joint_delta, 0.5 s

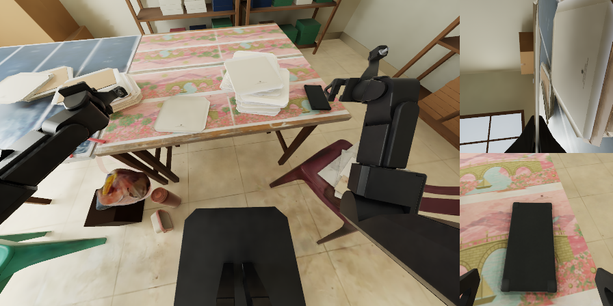R joints -21 23 -12 -99 -23 5 68, 635 -385 99, 82 -5 -56, -6 -100 0, 99. L joints 23 -60 -31 97 -21 -5 -55, 619 495 130, 82 55 -15, -13 -8 -99, 2. Torso joints 160. Base. Camera 218 24 405, 48 0 -88, -2 -100 -1

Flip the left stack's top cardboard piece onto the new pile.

R500500500500500500500501 L511491506514506494499498 B500500500
